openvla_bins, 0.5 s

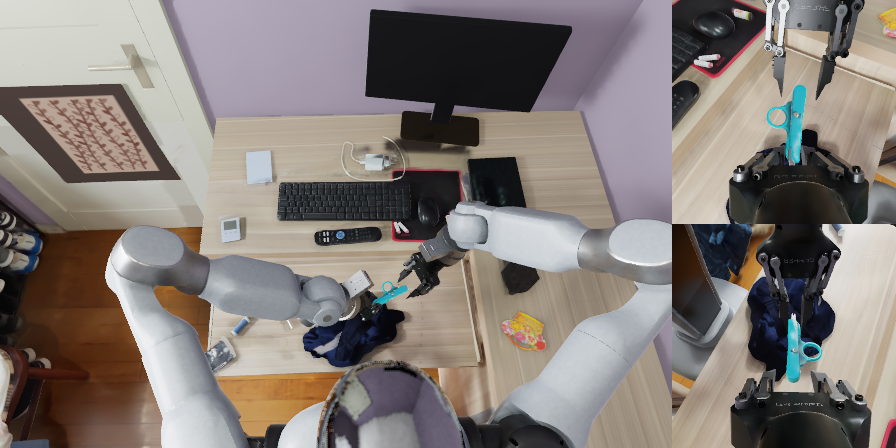R 175 166 1220, -38 55 74, -42 -82 39, 45. L 108 200 1228, 47 15 87, 50 77 -40, 21. Camera 1314, -1 -46 -89

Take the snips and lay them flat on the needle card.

127 128 128 128 127 128 43 128 128 128 128 128 128 25
